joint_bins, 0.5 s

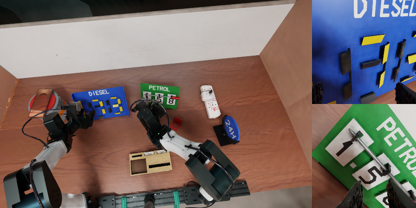R joints 37 100 51 17 37 -27, 419 -62 133, 90 -7 -43, 26 -69 67, 26. L joints 15 95 43 17 38 7, 424 273 114, 79 -40 -47, -32 -92 24, 70. Camera 49 -50 878, 45 -3 -89, -10 -99 -2

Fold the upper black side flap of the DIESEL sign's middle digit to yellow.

151 145 162 98 133 217 69 128 129 129 128 129 128 187
